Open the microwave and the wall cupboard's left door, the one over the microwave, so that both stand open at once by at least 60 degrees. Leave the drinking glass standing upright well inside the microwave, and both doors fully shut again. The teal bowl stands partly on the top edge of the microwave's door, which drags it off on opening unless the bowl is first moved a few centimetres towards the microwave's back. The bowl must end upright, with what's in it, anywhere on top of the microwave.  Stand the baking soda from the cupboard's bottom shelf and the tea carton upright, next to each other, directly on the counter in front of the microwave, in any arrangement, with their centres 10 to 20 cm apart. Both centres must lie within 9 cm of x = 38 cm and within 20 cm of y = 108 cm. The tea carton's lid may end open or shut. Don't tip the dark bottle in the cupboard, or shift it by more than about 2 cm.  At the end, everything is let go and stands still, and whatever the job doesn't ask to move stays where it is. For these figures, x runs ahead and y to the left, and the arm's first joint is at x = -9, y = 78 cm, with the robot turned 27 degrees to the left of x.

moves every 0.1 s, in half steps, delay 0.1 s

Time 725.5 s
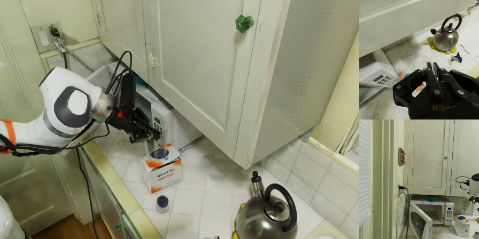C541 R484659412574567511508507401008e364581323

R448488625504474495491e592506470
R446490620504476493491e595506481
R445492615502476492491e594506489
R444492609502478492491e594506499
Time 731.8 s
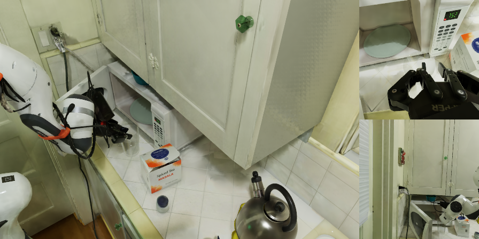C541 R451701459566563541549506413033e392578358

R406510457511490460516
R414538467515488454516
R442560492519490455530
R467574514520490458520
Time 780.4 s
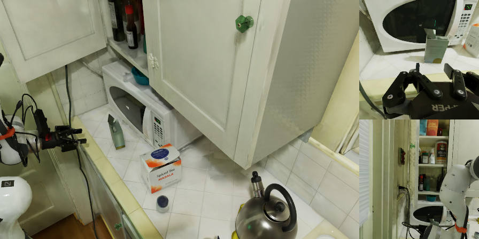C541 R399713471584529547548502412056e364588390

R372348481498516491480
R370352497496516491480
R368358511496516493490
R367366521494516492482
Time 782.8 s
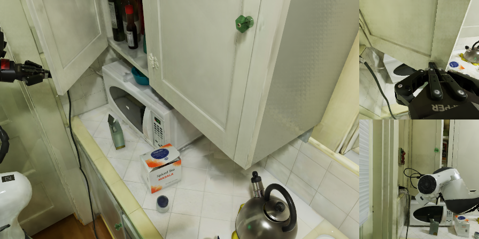C541 R399636463586534537539502408000e387578333

R656498471492488508500
R652498483492488508500
R652496493492488508500
R650496507492490508500
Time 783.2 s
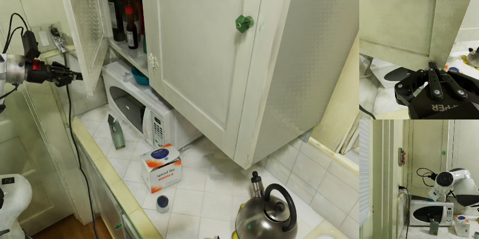C541 R423636461582540541544502410000e395583321

R648494519492490506500
R637490528492492506500
R630486539491492504500
R616484545491494502500
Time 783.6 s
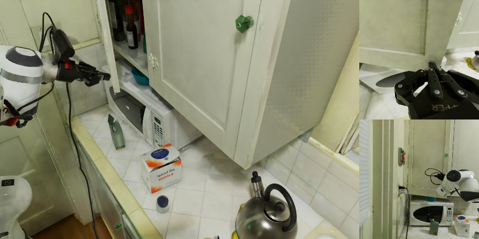C541 R444638463578545544548503412000e398585318

R606484551492496500500
R592484551492496498500
R579484551492496498500
R569484549492498498500
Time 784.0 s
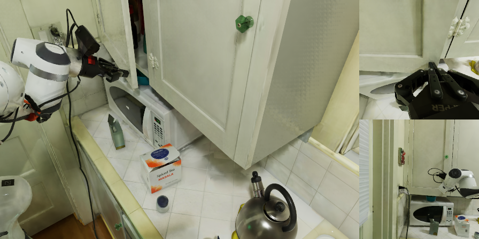C541 R458638468575549545550503413000e399584323

R564484547492498498500
R544484537492498498500
R527486528494498498500
R499490502496498499514
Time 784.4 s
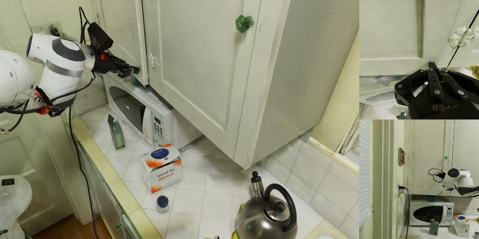C541 R466637472575549545551502414000e399582329

R477492477496500499512
R456496448496500499526
R441498421496500499517
R435498399496502499534
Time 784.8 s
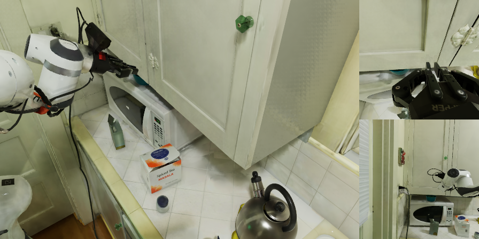C541 R462638472574549546552501415017e399582328

R434498386498504499525
R440496390498504499528
R444498395498504501518
R465498419496504501509
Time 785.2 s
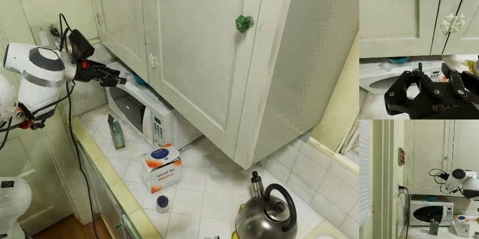C541 R452639461574549547553502415054e398587315

R483496441496504499500
R499496460494504498500
R507496469492504498500
R509494476492506498500
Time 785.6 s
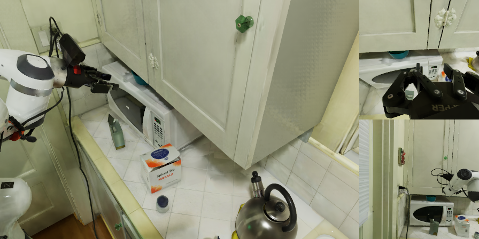C541 R448639455573549548553503415059e398591307

R511494476492506498500
R507494481494504498500
R506496487
R502498492
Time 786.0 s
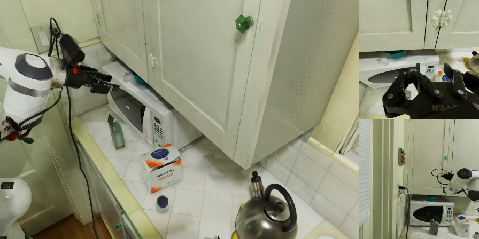C541 R449638453574549545552501414059e397591306

hold
hold
hold
hold
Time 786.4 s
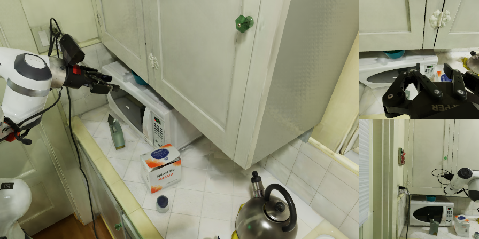C541 R449638452575550545551500414059e397592305

hold
R500500500e499498502
R503506497501504504500e495496503
R509512490504510509500e490494506
R516520482504518514500e483490508
R524526475507524521500e476484512
R527534470509532526500e468480518
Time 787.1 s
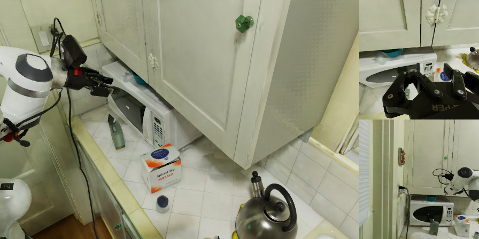C541 R450640450574553542548503412059e396592305

R533540466513540529500e461474527
R534546462514548533500e457468536
R536552460517554536500e453464543
R537554456518562538500e452462551
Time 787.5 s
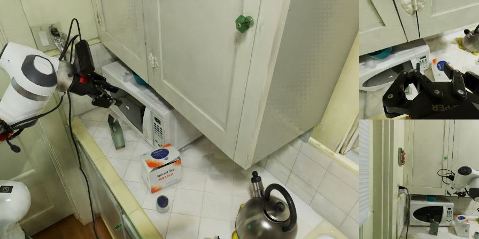C541 R453647442570564531529514405059e391590305

R538556455520568541500e453460557
R536558454521574543500e452458566
R534560453523580544500e455458572
R531560455525586544500e457458577
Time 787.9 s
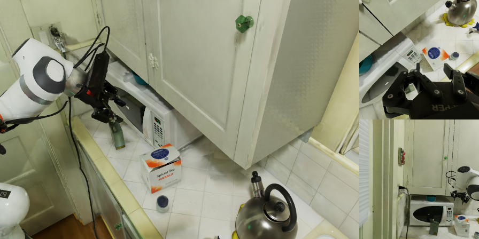C541 R456657433561578516492526404059e384586310

R529562456525592544500e462460583
R528562460527598545500e469462589
R526560466527602545500e474464592
R525558472527606545500e482466595
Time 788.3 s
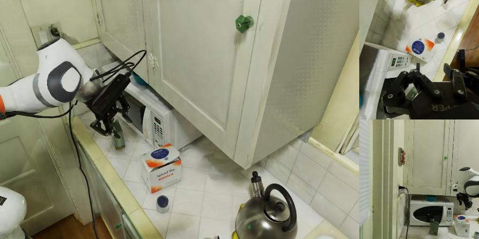C541 R457667423541591503444528422059e377582317

R525556478527610543500e489468597
R527554485525614542500e497472599
R532552490525616542500e507474600
R537550496525618544500e516478598
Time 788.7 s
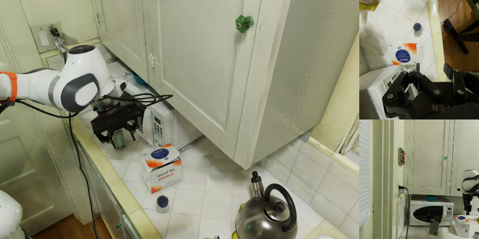C541 R457676417516599501406515469059e373579327

R543548502523620544500e525482594
R552544506523620544500e535486591
R559540510521620543500e542488587
R568536511521618543500e548492582
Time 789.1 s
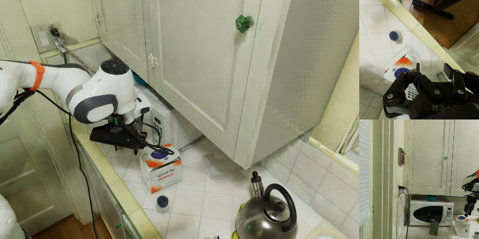C541 R458683416492599514405489528059e374577337

R576534511519618543500e552496575
R585532509519614543500e558498568
R592530505519612545500e562502561
R598528500519608545500e566504554
